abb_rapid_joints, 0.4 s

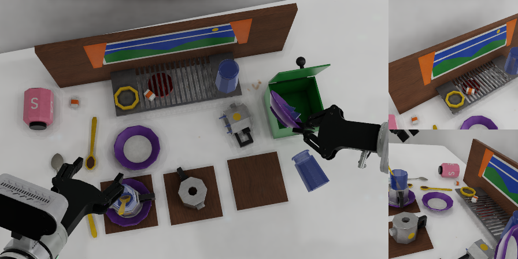R joints 19 79 44 61 -23 45 -129, 385 -168 132, 42 75 -51, 91 -37 20, 3. L joints 10 -103 -84 -128 137 -65 14, 349 176 188, 63 -38 -67, -52 -86 0, 62. Camera 174 51 929, 29 -5 -96, -16 -99 0
T_ROB_R: MoveAbsJ [19.4,78.6,44.4,60.6,-23.5,44.9,-128.5], vmax, fine, tool0;
T_ROB_R: g_MoveTo 3.3;
T_ROB_L: MoveAbsJ [10.0,-103.0,-83.8,-127.6,136.9,-64.5,14.1], vmax, fine, tool0;
T_ROB_L: g_MoveTo 62.0;

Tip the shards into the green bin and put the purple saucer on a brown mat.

T_ROB_R: MoveAbsJ [21.7,80.6,43.2,48.5,-14.1,56.1,-104.8], vmax, fine, tool0;
T_ROB_R: g_MoveTo 0.0;
